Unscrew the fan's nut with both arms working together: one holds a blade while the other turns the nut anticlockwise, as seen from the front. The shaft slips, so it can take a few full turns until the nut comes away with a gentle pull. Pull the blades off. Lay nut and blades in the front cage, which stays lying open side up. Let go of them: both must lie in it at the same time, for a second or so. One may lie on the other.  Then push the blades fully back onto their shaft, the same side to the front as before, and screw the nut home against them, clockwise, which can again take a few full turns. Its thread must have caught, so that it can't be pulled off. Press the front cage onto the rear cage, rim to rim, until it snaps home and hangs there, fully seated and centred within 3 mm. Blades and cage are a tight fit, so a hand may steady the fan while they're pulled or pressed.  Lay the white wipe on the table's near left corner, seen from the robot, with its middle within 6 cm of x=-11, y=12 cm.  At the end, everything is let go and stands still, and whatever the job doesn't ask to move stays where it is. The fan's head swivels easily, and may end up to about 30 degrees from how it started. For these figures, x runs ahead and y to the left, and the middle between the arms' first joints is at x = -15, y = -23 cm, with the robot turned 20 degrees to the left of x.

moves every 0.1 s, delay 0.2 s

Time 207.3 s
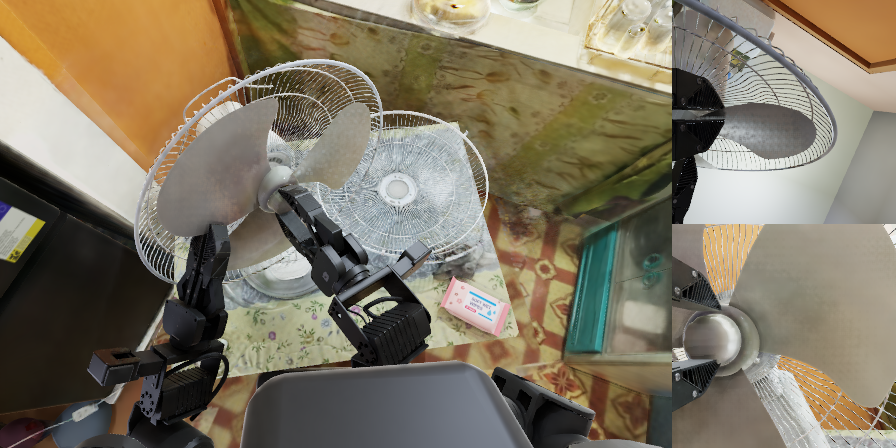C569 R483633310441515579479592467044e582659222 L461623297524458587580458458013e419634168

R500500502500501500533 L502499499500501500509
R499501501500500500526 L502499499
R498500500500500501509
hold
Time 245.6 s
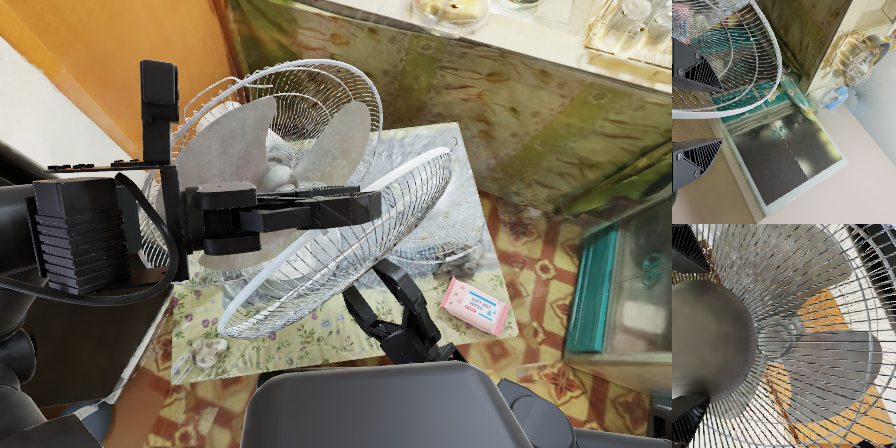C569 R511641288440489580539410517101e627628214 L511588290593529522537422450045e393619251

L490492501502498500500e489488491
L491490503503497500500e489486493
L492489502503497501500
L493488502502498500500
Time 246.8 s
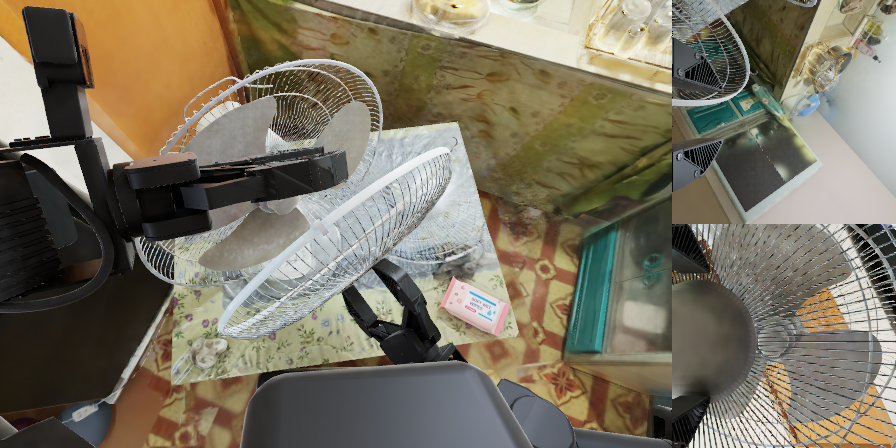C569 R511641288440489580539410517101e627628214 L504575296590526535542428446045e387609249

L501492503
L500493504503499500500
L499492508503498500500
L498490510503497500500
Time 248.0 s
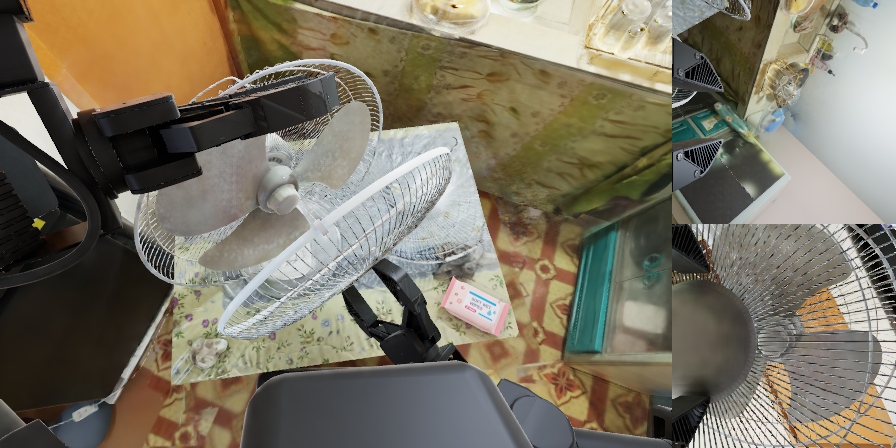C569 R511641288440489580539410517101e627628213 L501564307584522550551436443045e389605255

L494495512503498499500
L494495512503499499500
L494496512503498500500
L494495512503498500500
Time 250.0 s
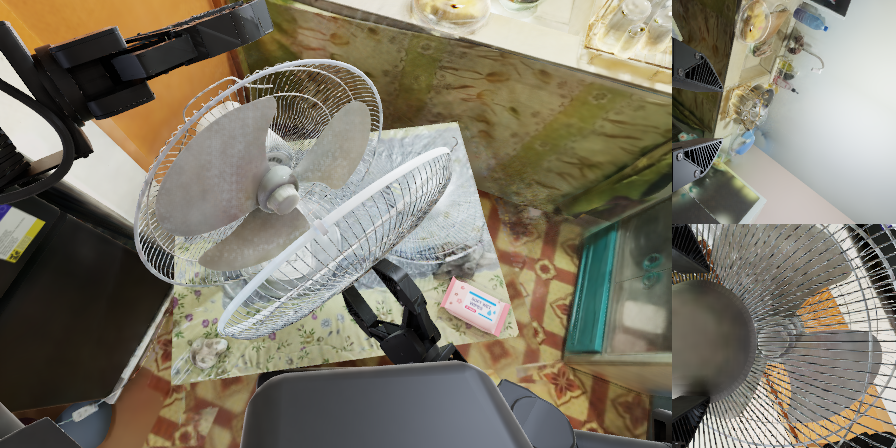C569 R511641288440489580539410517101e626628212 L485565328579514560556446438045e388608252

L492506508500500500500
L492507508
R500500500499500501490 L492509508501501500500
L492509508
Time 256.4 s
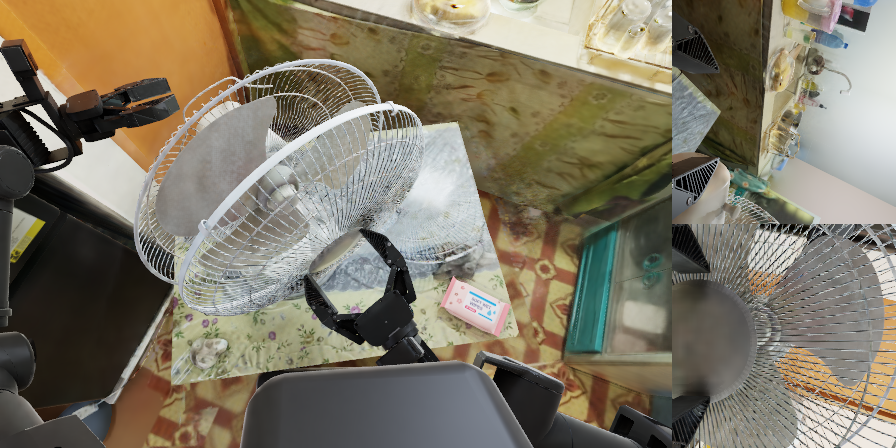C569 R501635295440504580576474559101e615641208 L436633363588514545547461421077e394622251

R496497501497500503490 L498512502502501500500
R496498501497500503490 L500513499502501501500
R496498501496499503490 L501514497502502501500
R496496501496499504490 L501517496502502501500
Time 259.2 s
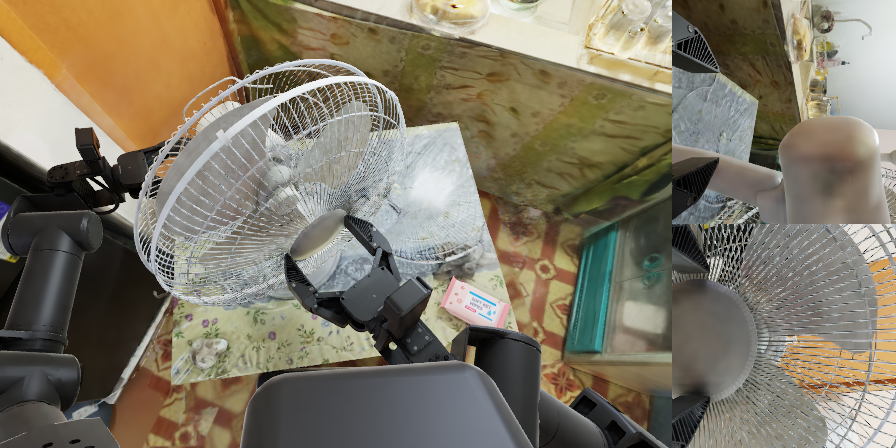C569 R494631300439513578579513559101e602651212 L443665347593515532534493406077e402636245

R498498500499499501490e503498509 L509507488503503501500
R498500499499499501490 L509508488503502501500
R498501499 L510507488503502501500
R498501499 L510507487503503501500
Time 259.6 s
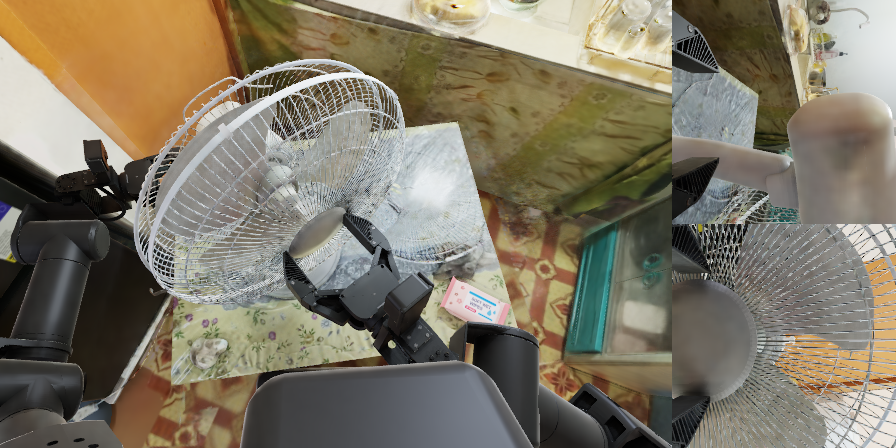C569 R494630300439513578579515559101e602651214 L447668342594516530530499405077e402638242

R497501499498499501490 L509506489503503501500
R497500499e503498508 L509505490503502500500
R500498501e504497509 L508505490502502500500
L507505491501502501500
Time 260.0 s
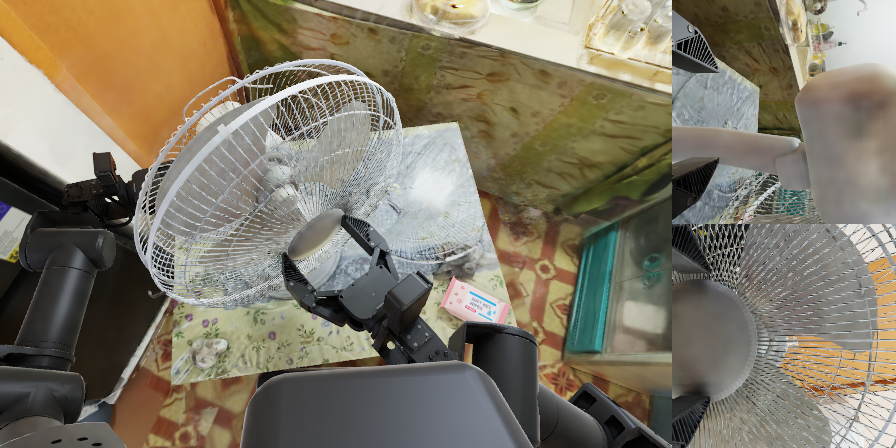C569 R493631300439514578579517559101e602651214 L449670339595516528528504404077e402639240

L507503492502502501500
L506503492
L505504493501501500500
L504503494501501500500
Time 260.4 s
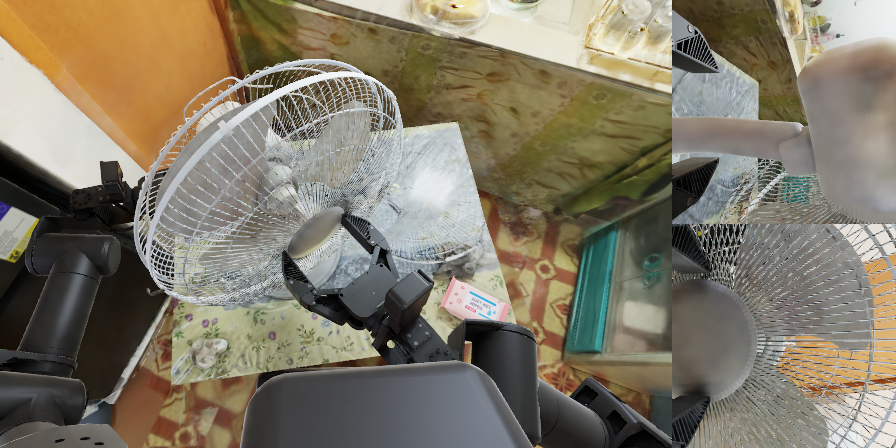C569 R493630300438514578579517559101e603650216 L452671336595516526526506404077e402640238

Re506496508 L504502494501501500500
Re506496509 L505502495501502501500
L504502495
L504502496501501500500
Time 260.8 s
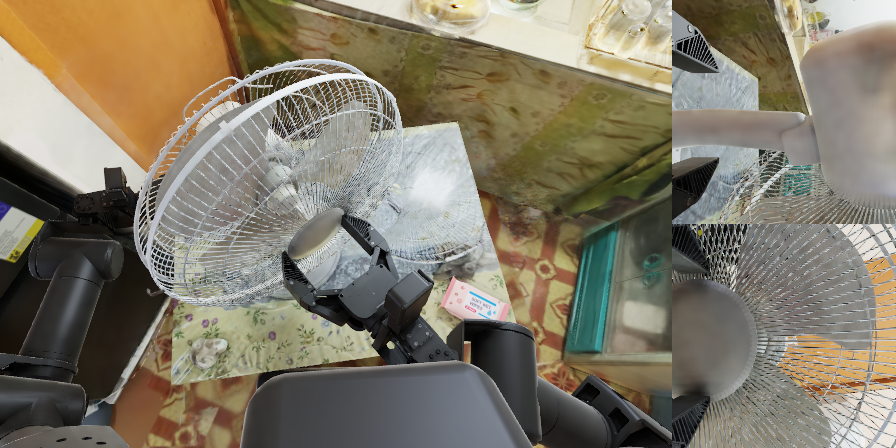C569 R493630300438514577579517560101e604650217 L453672334595517525524508403077e402640237

L503502496
L503502496501501500500
L504502495
Re505496508 L505502495501501500500
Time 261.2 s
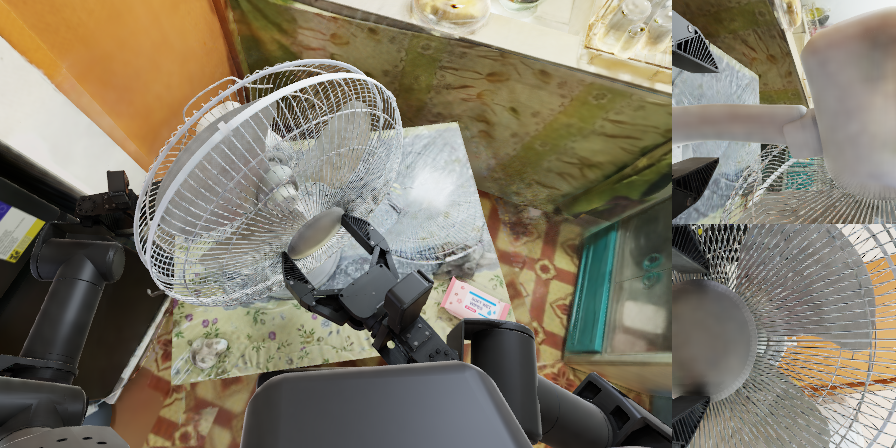C569 R493630300438514577578517560101e605649218 L454672333595517524523509403077e402640236

Re506496508 L505502495
L505502496501501500500
L504502495
L504502495501501500500
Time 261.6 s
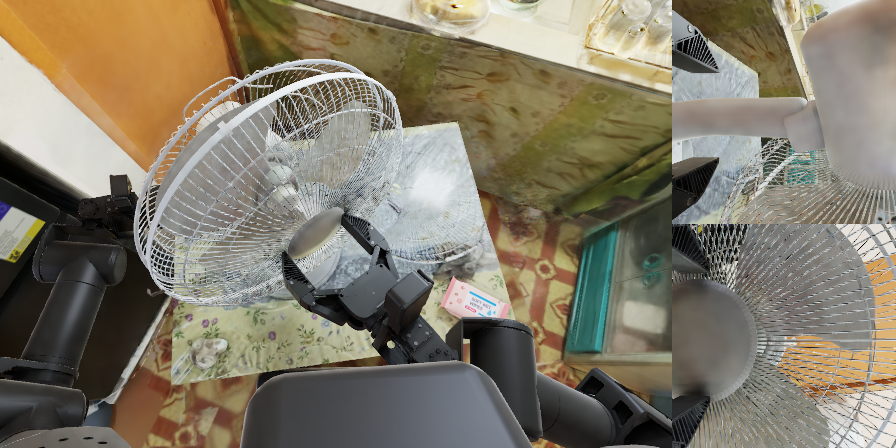C569 R493630300438514577579517560101e606648219 L455673331596517524522511403077e402641236

L503502497
L502501499
L502500499
hold
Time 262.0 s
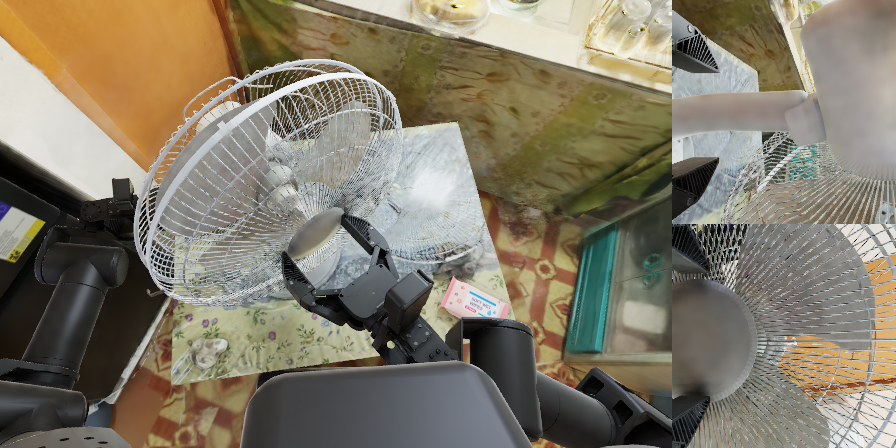C569 R493630300438514577578517560101e606648219 L456674330596517523521512403077e403641235

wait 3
L506501502
L511502504
L514502505
L514501505
L514500505
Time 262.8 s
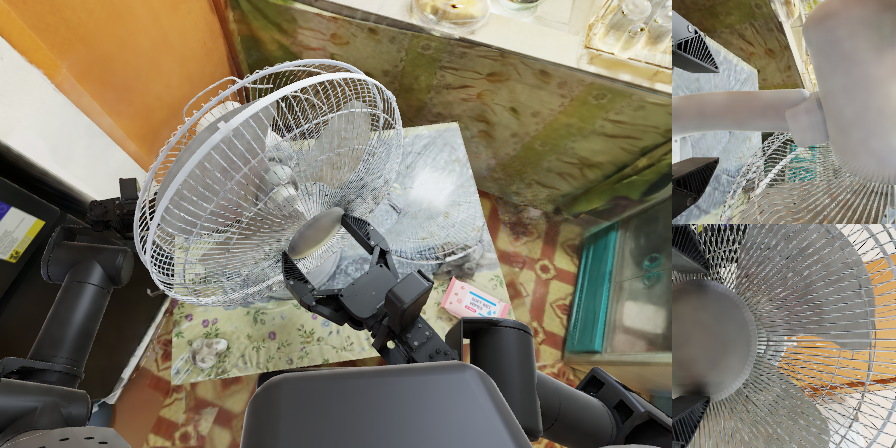C569 R493630300438514577579517559101e606648220 L459675331596517523521511403077e404642236

Re504497506 L514500505
Re504496507 L510500504
L509500504
L510500504
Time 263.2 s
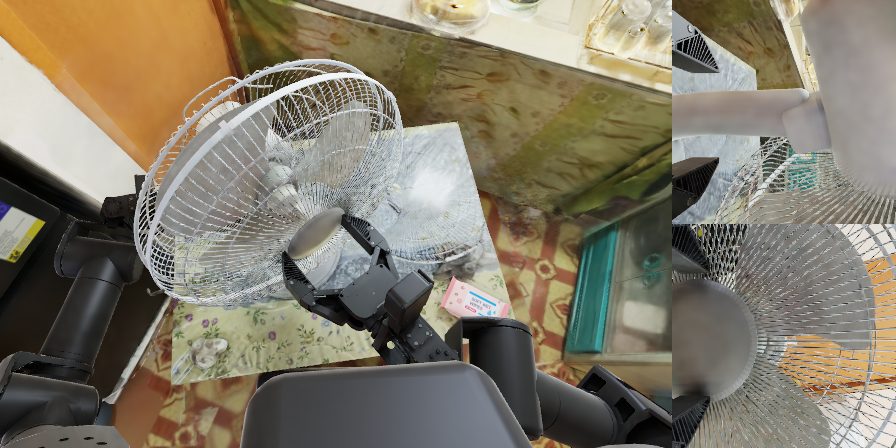C569 R493630300438514577579517560101e607648221 L464675333596517523521511403077e406643237

R499500501 L510501504
L509500503
L508500503
Re503497507 L508500502
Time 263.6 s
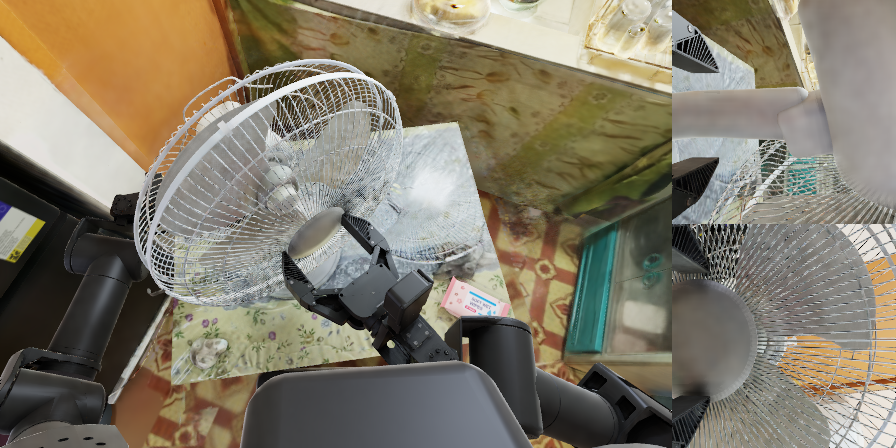C569 R493630300438514577579517559101e607647221 L468676334596517523521511403077e407644238

Re504496507 L506500502
L505500502
R500501501 L505500502
L505501502
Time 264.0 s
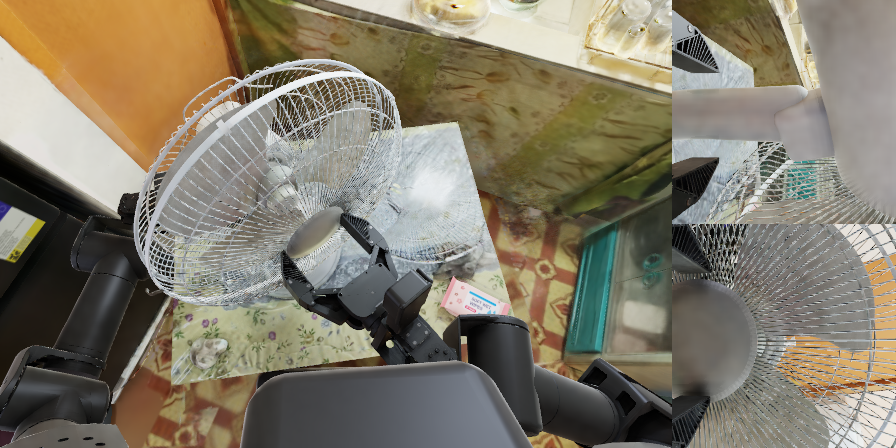C569 R493630300438514577578517560101e608647223 L471676335596517523521512403077e408644239

L505500502
R499500501 L505500502
L504500502
Re503497507 L505500502
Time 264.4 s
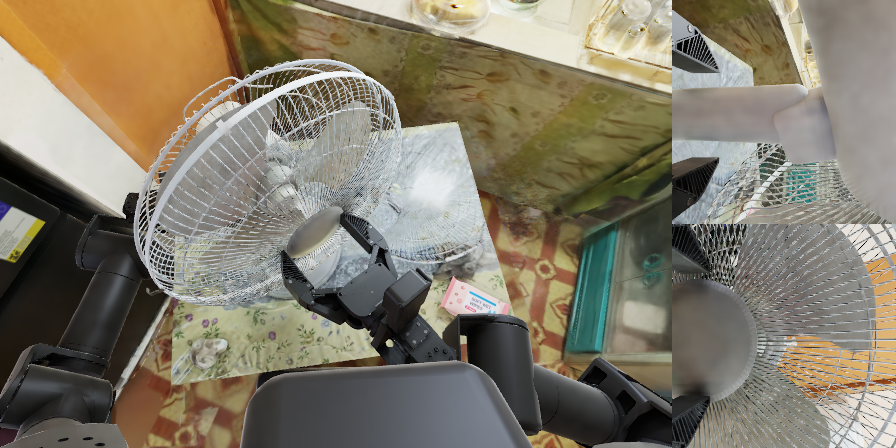C569 R493630300438514577579517560101e608646224 L473677335596517523521512403077e409645239

Re503496508 L505499502
R499501501 L504499501
R499501501 L504499501
R499500502 L504500502
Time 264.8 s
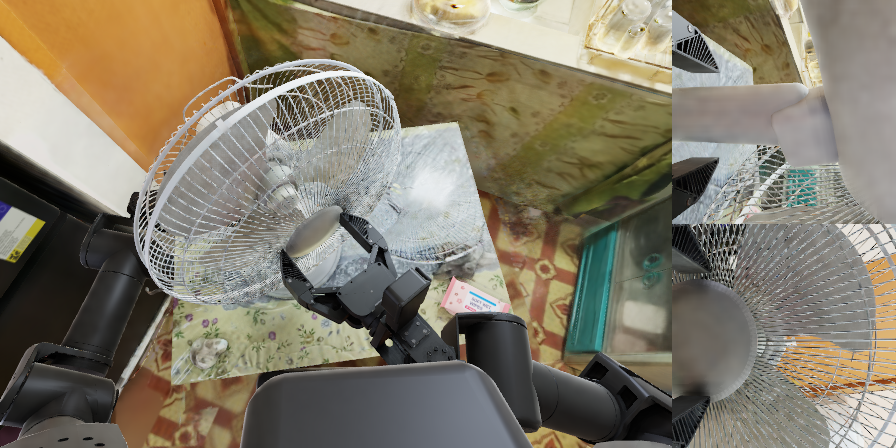C569 R493630301438514577579517559101e608646225 L474677336596517523521511403077e410645240

R498499502 L505500502
R498499502 L504500502
R498500501
R498500501
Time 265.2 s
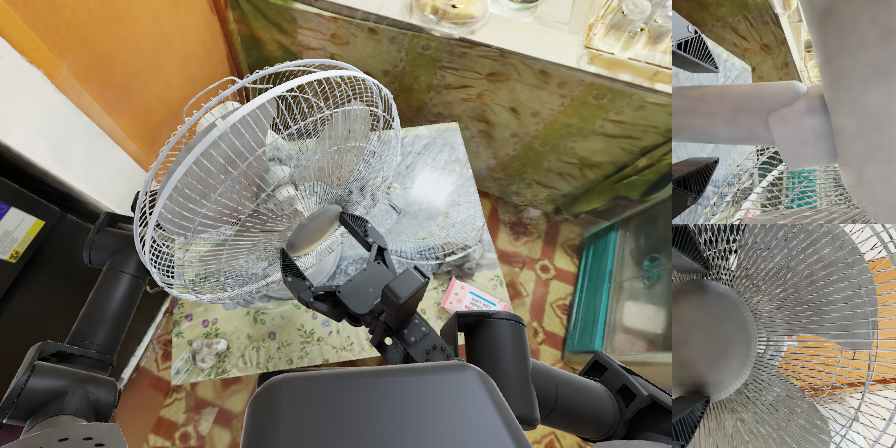C569 R493631301438514577579517560101e608646226 L476677336596517523521512403077e410645240

Re502497507 L500499501500500500460
Re503497507 L500499501500500500460
L500500501500500500460
L500500500500500500471
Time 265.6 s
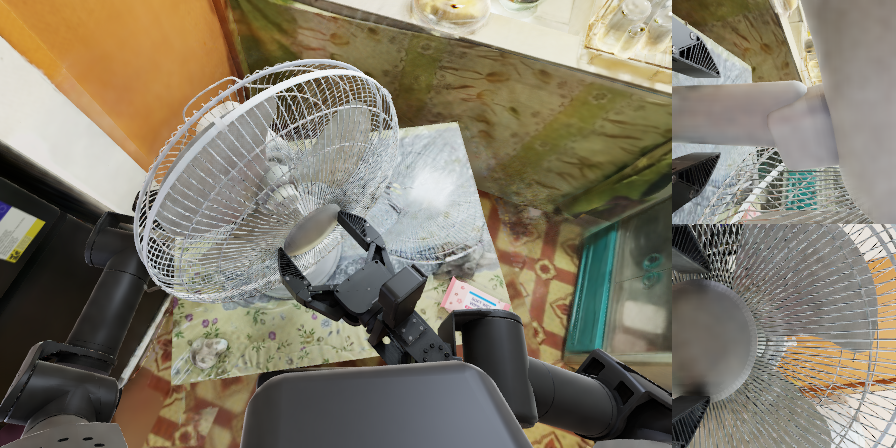C569 R492630301438514577578517560101e608646226 L476677336596517523521512403051e410646240

L500500501500500500474
L500500501500500500474
L500500501500500500474
hold
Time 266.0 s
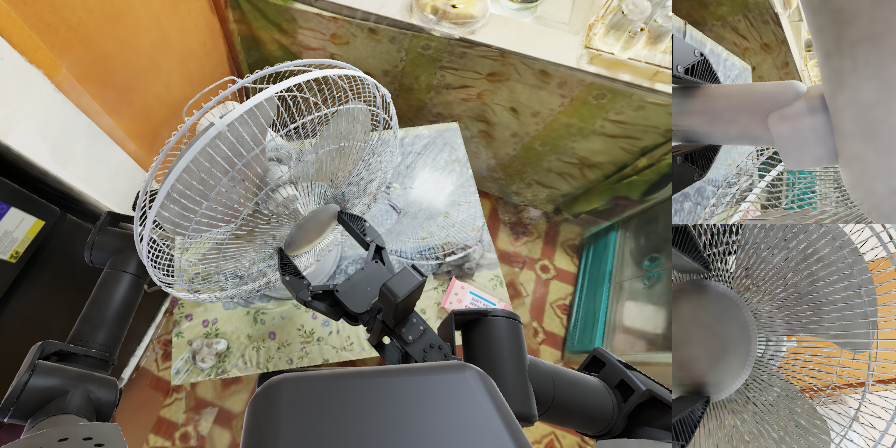C569 R492631301438514577579517560101e608646227 L476677336596517523521511403049e411646240

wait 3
R499501503
R497501505
R495500506
R493499505
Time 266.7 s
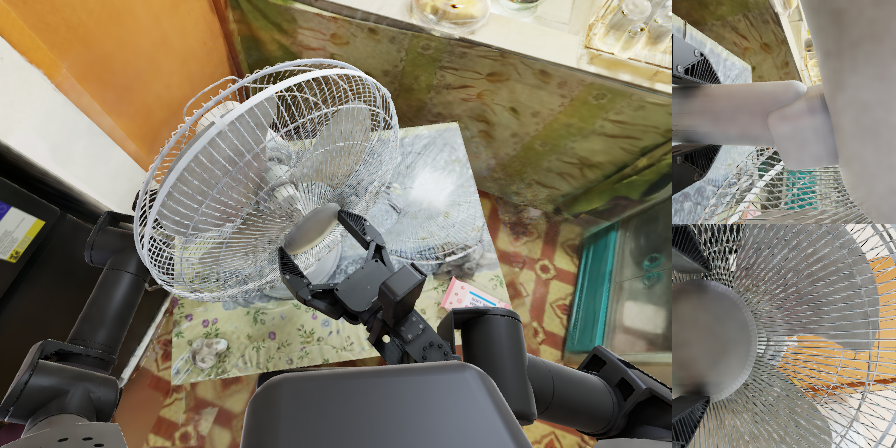C569 R492631303439515578579517559101e608646228 L476677336596517522521511403049e411645240

R494499505
R495499505
R496499505
R496499505
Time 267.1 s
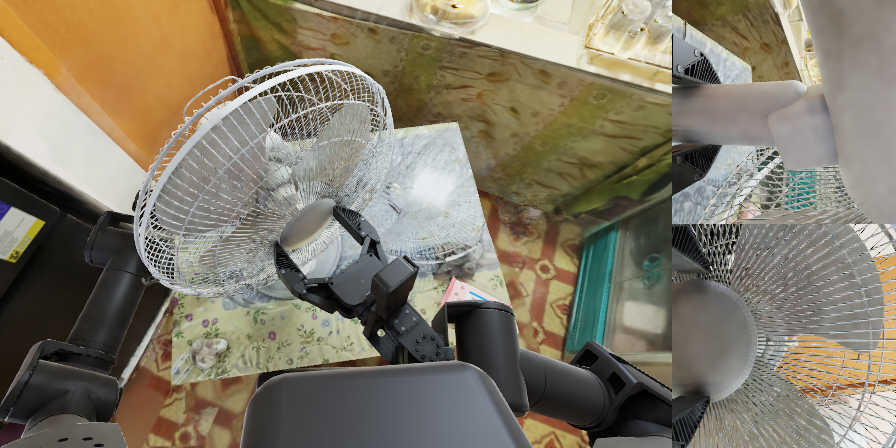C569 R490631304438515577579517560101e606647230 L476677336596517523521511403049e411645241

R495500505e497500509
R495500505e498499509
R496500504
R496500503
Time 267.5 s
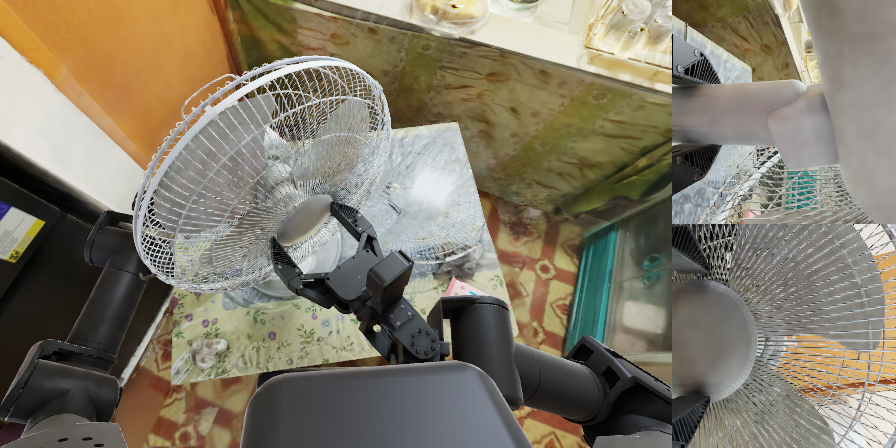C569 R489631306439514578579517559101e605647231 L476677337596517523521512403049e411645241

R496501504
R496502504 L501500498
R495502504 L501500497
R500500500 L502500497
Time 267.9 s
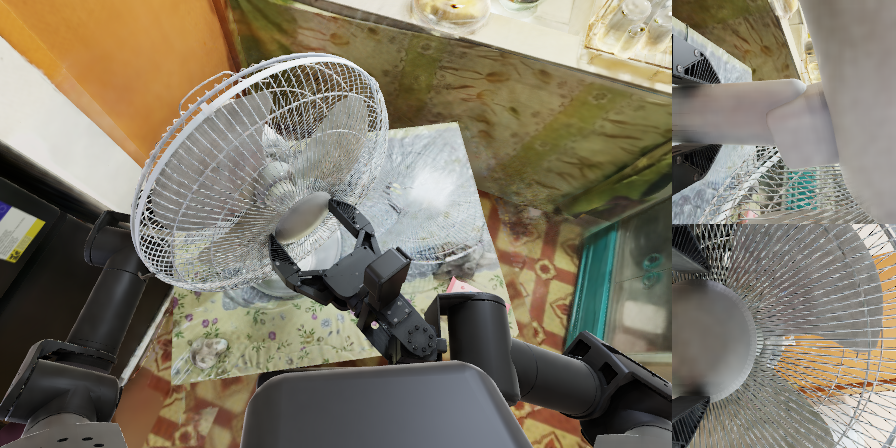C569 R488631307438514578579517559101e604647233 L476677337596517524522511403049e411645241

R500500500 L502501496
L502501496
L502500497
L502500497
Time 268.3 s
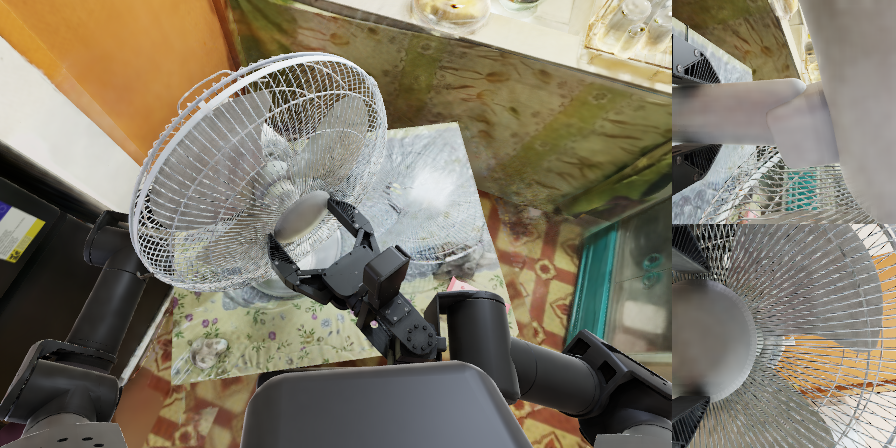C569 R488631307438514577579517559101e605647233 L476677337596517524522512403049e411645241

R501500499 L502500497
R502501498 L502500497
R503501496 L502500497
R502501497 L501500497
R501500498 L500500498
hold
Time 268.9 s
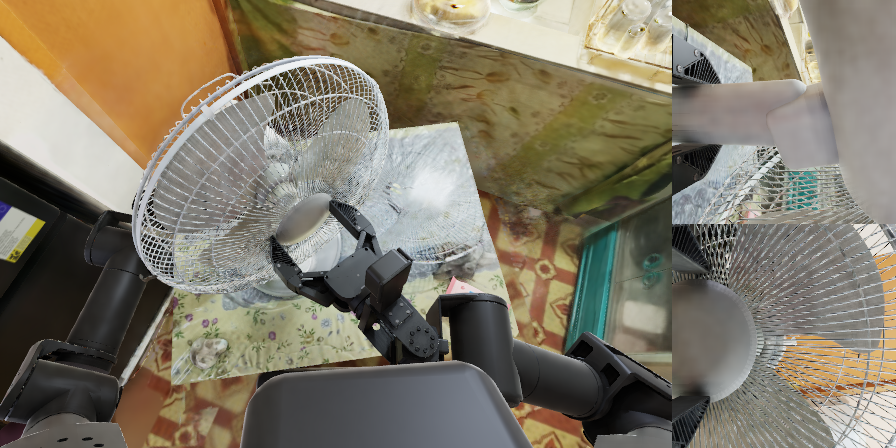C569 R489632306438514577579517559101e605646232 L476677337596517523521512403049e411645241

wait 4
R501499499
R501499498
R501499498
hold
hold
